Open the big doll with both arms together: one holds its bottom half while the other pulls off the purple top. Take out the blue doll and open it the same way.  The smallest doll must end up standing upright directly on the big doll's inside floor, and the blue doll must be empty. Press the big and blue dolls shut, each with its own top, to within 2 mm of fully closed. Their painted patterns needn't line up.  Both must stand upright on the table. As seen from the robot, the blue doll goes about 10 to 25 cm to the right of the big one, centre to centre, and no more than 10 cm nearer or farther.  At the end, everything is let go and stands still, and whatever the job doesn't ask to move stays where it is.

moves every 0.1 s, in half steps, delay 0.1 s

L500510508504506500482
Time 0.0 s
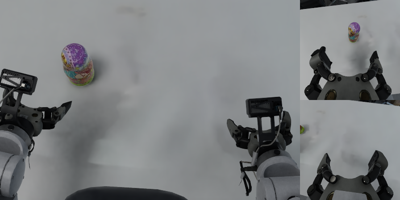C572 R554767328494559580600500507121e556761204 L434761339519558579597500476121e413757218

L501518516506512500482
L498542528510522499487
L500552540516532497500
L495562540516532495500
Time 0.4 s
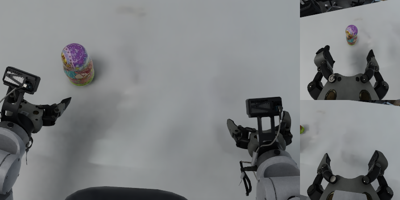C572 R554767328494559580600500507121e556761204 L436765344531551580593501463103e410756218

L492554539514528495500
L494540528508518498500
L496530524508516498500
L501526522510518497500
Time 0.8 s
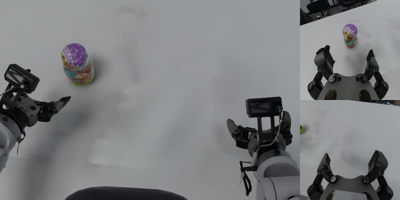C572 R554767328494559580600500507121e556761204 L436774350547542577585502447103e403755223

L495528520506514498500
L499520516504510498500
L499514514504508498500
L501510510504508500500
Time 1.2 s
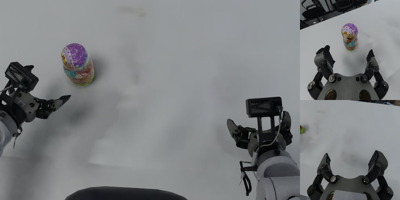C572 R554767328494559580600500507121e556761204 L436779354555538574579503439103e400753227

L499510510504506500500
L501510510504506498500
L500512508502506498500e477488517
L500510508502506500500e473486520
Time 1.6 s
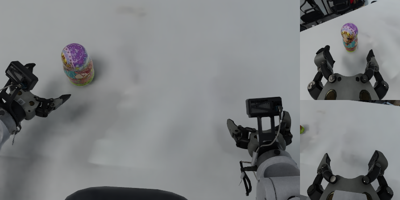C572 R554767328494559580600500507121e556761204 L436781356559535573577504436103e398753230

L498508506502506500500
L500504504
hold
hold
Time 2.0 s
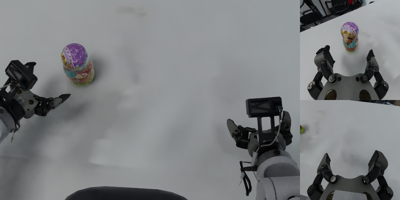C572 R554767328494559580600500507121e556761204 L436782357561534571575504434103e395751233

hold
R486506501502494500489 L519502523
R474512502506488502489 L539504546
R480516499502490502493 L534498536
R470522498504488502500 L534498538
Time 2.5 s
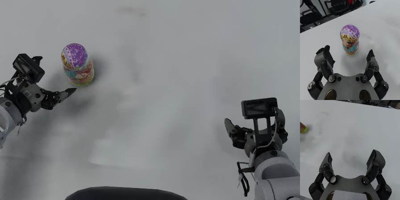C572 R551768328490557582599500512111e556761203 L440783362562534571575504433103e398751238

R452526501508480501500 L539504550
R444534498506476502500 L549500553
R442536498508474503500 L537500542
R436538498510472505500 L526500530
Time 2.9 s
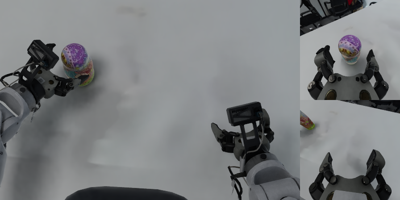C572 R542772329478551583597500526111e557760200 L448783370561534571575504434103e403751246

R450536497506478504500 L517500521
R448534499506478504500 L511500511
R438534500510472505500 L504500504
R448532499506476506500 Le492496502
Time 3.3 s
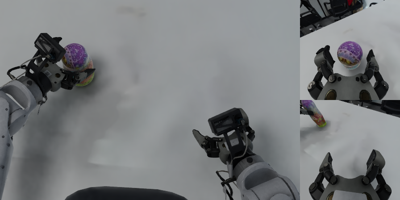C572 R530778329461544581590501543111e559760199 L451783374562534571575504433103e405750250

R450532501506478506500 L502500502500500500460e492496502
R440530504510474507500 L500500500500500502460
R450530501506478506500 L500498500500500500460
R450530503506478506500 L500500500500500500476
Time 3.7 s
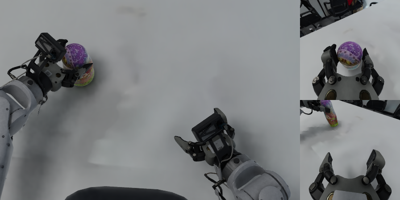C572 R519784329445537575581502558111e560760203 L451783374561534571575505433072e404749251

R440530504508472507500 L500500500500500500477
R448532501504476506500 L500500500500500500477
R452530505504478506500 L500500500500500500477
R440530504509474509500
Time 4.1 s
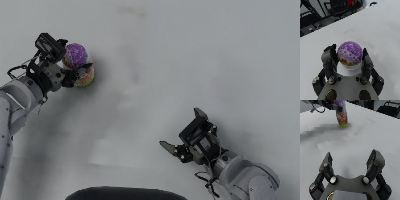C572 R508789329431530566570503571111e561760209 L451783374561534571575504434072e404749251

R448528503506478508500
R454526503502480506500e517492553 L500494500
R456520505504480506500e522490557 L500488500
R466522504504482504500 L500484500
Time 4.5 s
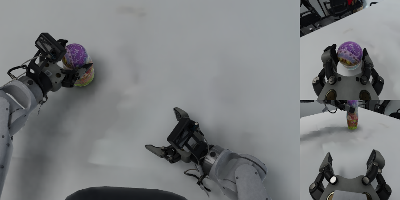C572 R497794329420522556558504582111e562760219 L451783374561535571574504433072e404749251

R472518502502486504500 L498484502
R478514501500490504500 L498488502
R478510501500492502500e510490533 L498488502
R482508503502492502500e516488533 L498486500
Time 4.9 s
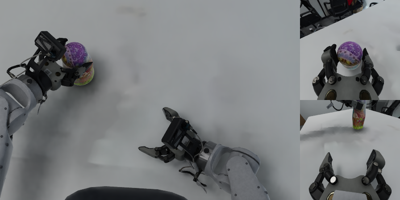C572 R491797329415519548550504586111e563758226 L451781374561535571575504433072e404749250

R488508501502492500500 L498486500
R492510502500494500500 L500488500
R488506501500494502500 L500488502
R486506501502494502500 L500488502
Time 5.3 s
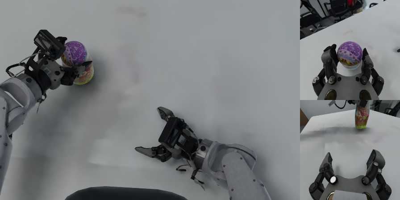C572 R489799329412517545546504589111e565757231 L451779374561535571575504433072e404749250

R488504501e509490523 L498490502
R494502500e511490517 L498492500
L498494500
L500494500
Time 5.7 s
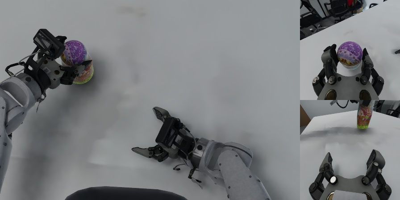C572 R487799329411516543544504590111e565755234 L451779374561535571575504433072e403749250

L500496502
L500496502
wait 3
L511498485500506500490
L522498471500514500490
L531504454500522500490
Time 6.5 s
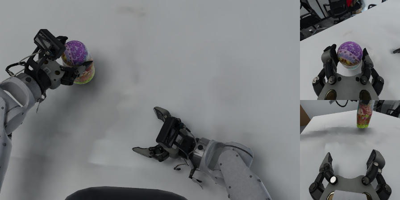C572 R487799329411516543544504590111e566755234 L452777372564534569572504431072e403750250

L539504443500526500490
L539504443498524500490
L538504441500524502490e465490492
L540506439500526502490e460484497
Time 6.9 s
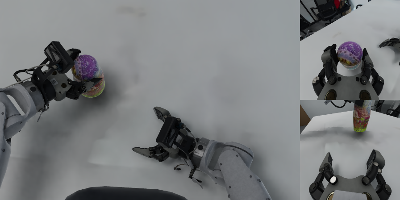C572 R487799329411516543544504590111e566755234 L460777362575533557559504420072e400749247

L538508439498528502490
L542506439498528502490
L539502445500526500490
L535500450500522500490e465478510
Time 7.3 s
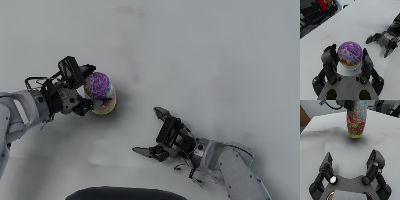C572 R487799329411516543544504590111e566755234 L469778349585534541543504410072e395747247

L522504467500514502490e459474515
L516512471500514504490
L518516475500512502490
L515516479500510500490
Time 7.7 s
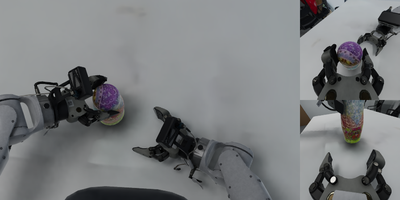C572 R487799329411516543544504590111e566755234 L474778342589534532532504405072e390744249

L511512483500508500490e479480515
L509510485e473474518
L501512490500504504490
L503512492
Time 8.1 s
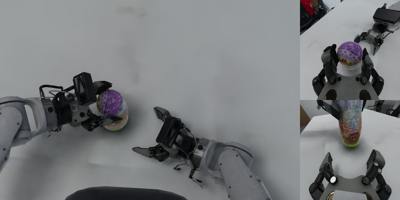C572 R487799329411516543544504590111e566755234 L476780339590534528528505404072e387741251

L500514498
L500518498e491486515
L502518500e489484517
L498512498
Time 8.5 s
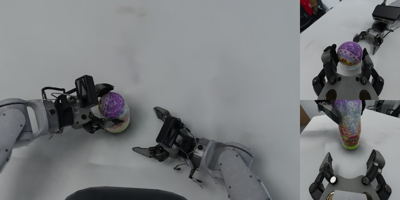C572 R487799329411516543544504590111e566755234 L477782338590533527527505404072e386740252

L498506500
hold
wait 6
R473504514
R445506525
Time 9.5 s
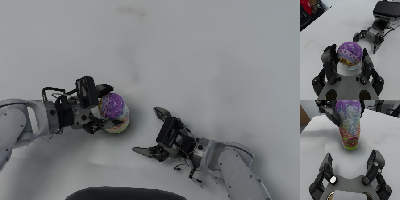C572 R487800330411517543544504590111e565755235 L476783338590534527527505404072e385739253

R447498519
R447498519 Le491486511
R442506528 Le489484513
R434502526e453486549
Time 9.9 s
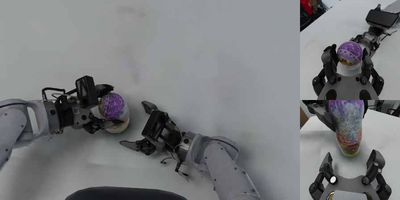C572 R478801334411517543544504589111e558755240 L476783339590534527527505404072e385738254

R447498521
R461500514
R476500507
R488498501 Le493490508
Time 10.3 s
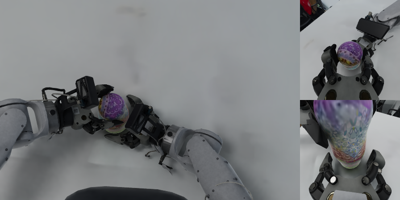C572 R469801338411516543544504590111e551753247 L476783338590534527527505404072e384737255

R496500500500498500460 Le495490508
R498500500500498500460
R496498498500498500462
R498498500500500500479
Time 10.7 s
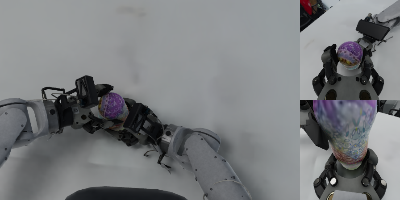C572 R468801338411516542543504590081e551752248 L476783339590534527527505404072e383736255

R498498500500500500479
R498498500500500502479
L500496498
L500490498
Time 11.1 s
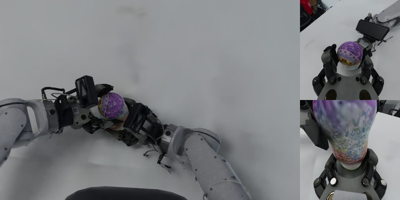C572 R468801338411516542544504590081e550752248 L476783339590534527527505404072e383736255

L502466498
L502442500
R504504502 L504430500
L500446502
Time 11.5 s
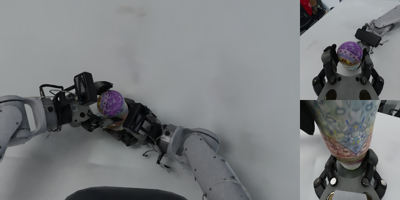C572 R468801338411516542543504590081e550752248 L476776338590534527527504404072e381734255

L498456502e481476509
L498464504e483476509
L496474502
L498478502
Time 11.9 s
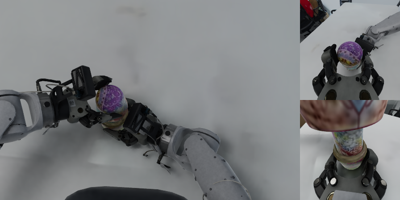C572 R468801339411516542544504590081e550752248 L476768338590534527527504404072e377730256

L498484502
L498484504
L498484504
L498482504
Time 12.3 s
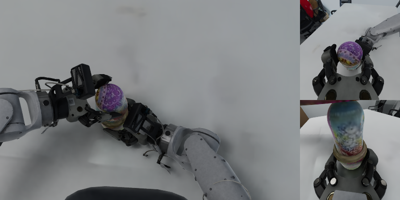C572 R468801339411516542544504590081e550752248 L477765338590534526526504404072e376729256

L498484504
Re510496505 L496488504
Re510496505 L496492504e494488506
R500504498 L498496504e494490506
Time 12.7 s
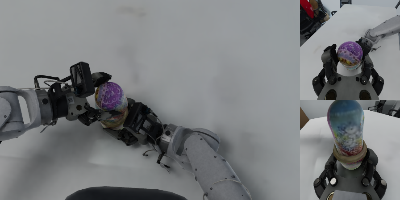C572 R468801339411515542544505590081e551752248 L476762338590534526527504404072e376728256

hold
hold
hold
hold
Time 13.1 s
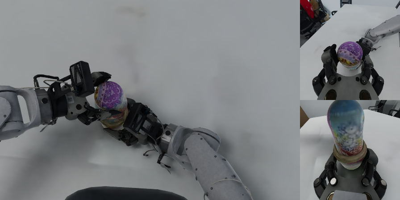C572 R468801339411516542543504590081e551752249 L476762338590534527527505404072e375727257

hold
hold
hold
R502500500500500500523 L480500503
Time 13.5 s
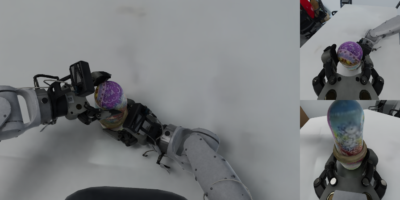C572 R468801338411516542543504590081e551752249 L476762338590534527527505404072e375727257

R502500500500500500523 L462500504
R500500500500500500519 L438502510
L429504510
L421506515
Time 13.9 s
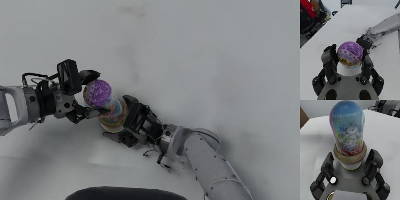C572 R468801339411516542543504590103e551752249 L468761339590534526526505404072e372725255

L450506509
R500494500500500496500 L454520509
R500486500 L448532505e492486502
R500482500502500496500 L431542510e492484504
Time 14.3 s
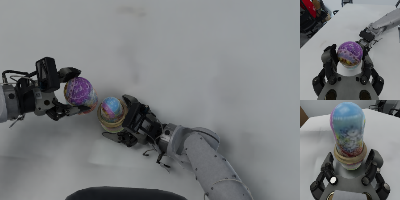C572 R468800339411517542543504590104e552752248 L458763341591533527526505404072e370722254

R502492498 L452530505
R502478498500500492500 L472544504
R502466500499500488500 L484562501
R500450500503498488500 L484580499
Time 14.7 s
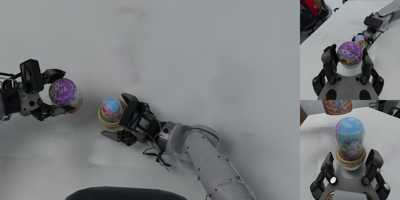C572 R467796339412522542543501590104e555753246 L449771343590534527527506404072e370721255

R502470500501498492500 L492554499e513504517
R502470500501500492500 L498552498e515504519
R502464500501498488500 L498562500
R498450500503498488500 L500576498
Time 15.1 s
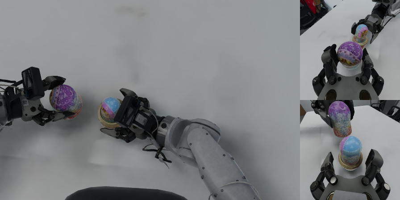C572 R467790339413529541542497591104e558753245 L447782343590534527527505404072e373724258

R500460502501498490474 L502572498
R500464502501498492474 L500568500
R502480502502500494484 L500552500
R502490502 L500534500
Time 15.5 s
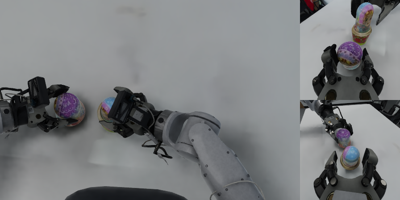C572 R467782339415534540541494591080e560752245 L447796343590534527527505404072e380729261

L500514500e509494515
L502508498e503490514
L500504498498502502532
L498500500498502500532
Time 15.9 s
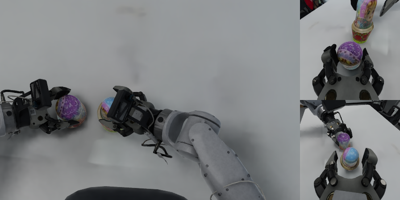C572 R467781339415535541541493591079e560752245 L447799343590534527527505404074e382729263

L498488500500500500526
L500482498500500500508
L500460498
L500452498
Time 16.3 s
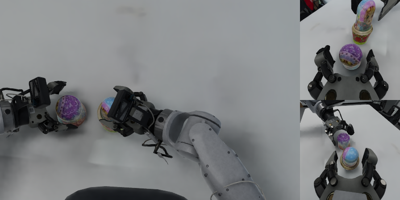C572 R467782339415535541541493591079e560752245 L447795343590534527527505404102e380727263

L500450498
L500462496e474470498
L500474496e482474501
L498482496
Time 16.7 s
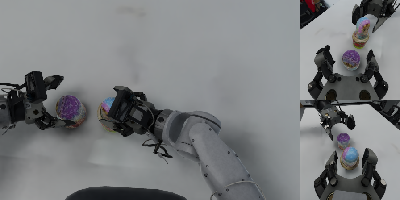C572 R467782339415535541541493591079e560752245 L447786343590533527527504404102e375723261

L500484498
L500484498
L500484500
L498486500
